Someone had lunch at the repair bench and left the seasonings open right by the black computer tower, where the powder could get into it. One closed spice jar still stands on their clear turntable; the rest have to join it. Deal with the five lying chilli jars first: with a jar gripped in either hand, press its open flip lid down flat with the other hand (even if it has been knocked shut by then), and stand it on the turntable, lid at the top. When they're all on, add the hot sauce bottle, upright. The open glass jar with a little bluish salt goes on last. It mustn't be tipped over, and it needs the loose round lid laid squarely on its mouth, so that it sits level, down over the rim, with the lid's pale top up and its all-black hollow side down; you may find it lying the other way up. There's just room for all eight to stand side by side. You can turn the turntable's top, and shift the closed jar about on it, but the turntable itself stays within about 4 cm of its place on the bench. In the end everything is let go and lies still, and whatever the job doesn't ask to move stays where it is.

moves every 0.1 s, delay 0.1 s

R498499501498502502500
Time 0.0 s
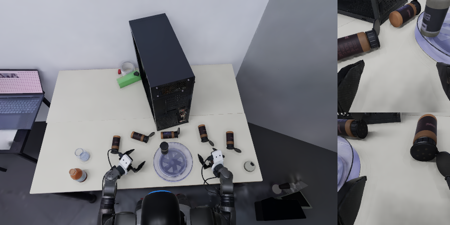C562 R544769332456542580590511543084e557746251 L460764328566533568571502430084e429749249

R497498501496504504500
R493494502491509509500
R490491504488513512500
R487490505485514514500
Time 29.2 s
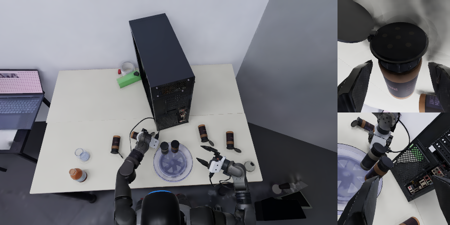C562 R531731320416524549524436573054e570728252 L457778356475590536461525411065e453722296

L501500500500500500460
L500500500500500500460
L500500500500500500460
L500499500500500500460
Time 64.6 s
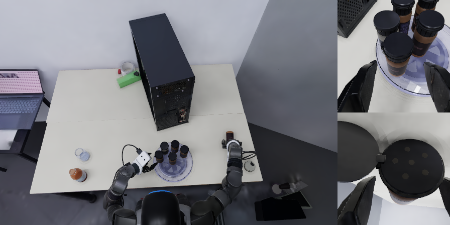C562 R584775350519580557402515512063e560720286 L481748320565554552563499423054e433746270

R498502500e500494502 L495497498
R498501500e500493502 L497499500
R500502499 L497500501
R502503497 L497501502
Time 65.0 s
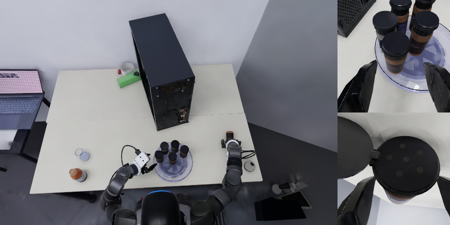C562 R583775351519580557402516510063e560719287 L480747318566554552563498422054e430744270

L497501502
L496501503
L497501502
L498501501
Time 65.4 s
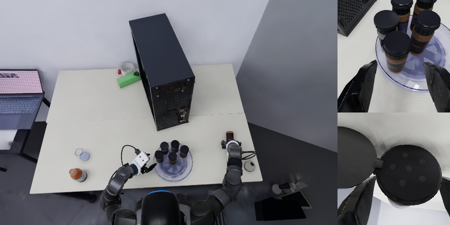C562 R583776350519580556402516510063e560719287 L479747319565555552564498423054e430744270

hold
hold
hold
hold
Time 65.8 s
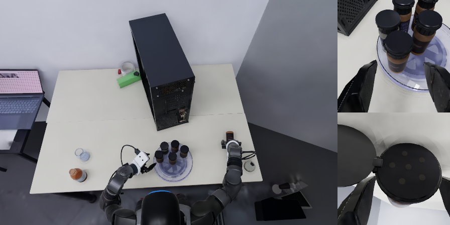C562 R583775350519580557402516510063e560718287 L479747319565555552564498423054e430744270

R501500500500500501460
R501500500500500501460
R500500499500500500460
R497501500500499500461
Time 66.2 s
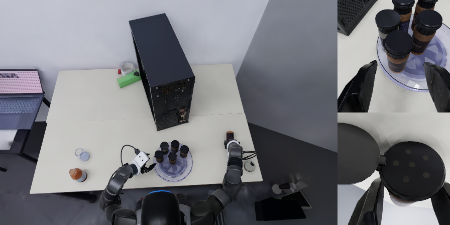C562 R584775350519580557402516511041e560718287 L479747319565555552564498423054e430744270

R497501501500499500461
R499501500500500501461
R499496500 L500500500502502501500
R498492500 L500499500504503501500
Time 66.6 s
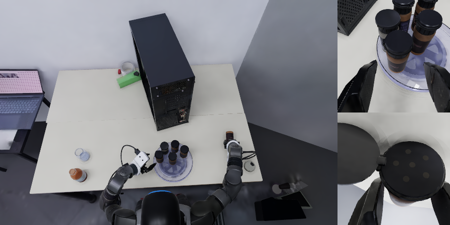C562 R583775350519580557402516510041e561718286 L479747319565555553564498423054e429743270

R490477500501500503490 L500499499509508503500
R483463501503501505490 L501499500513512504500e474485482
R460459502505501511490 L500498501517514505500e474482479
R440462503506500517490 L504495500519516504500
